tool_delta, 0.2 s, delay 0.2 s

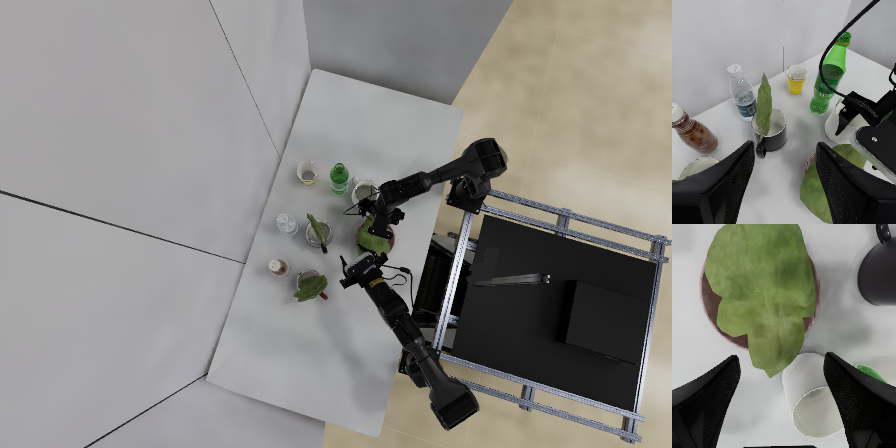R 124 1234 244, -10 99 -10, -96 -7 28, 78. L 40 1105 112, -44 58 68, 84 0 54, 55. Camera 1351, -1 98 18, 100 1 0

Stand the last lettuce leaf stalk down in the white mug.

R496497498502498499501 L500500500500500500501
